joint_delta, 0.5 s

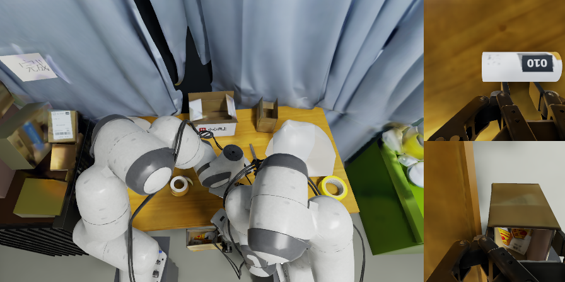R joints 83 23 -9 -174 -3 209 -16, 87 -12 -27, 8 19 -98, -99 -5 -9, 67. L joints -22 18 -25 -146 19 161 -44, 279 -40 20, -3 0 -100, 37 93 -1, 30. Camera -120 28 1127, 51 0 -86, 1 -100 0

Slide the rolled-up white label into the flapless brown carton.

R500500500500500501500499 L705488305468322403870499
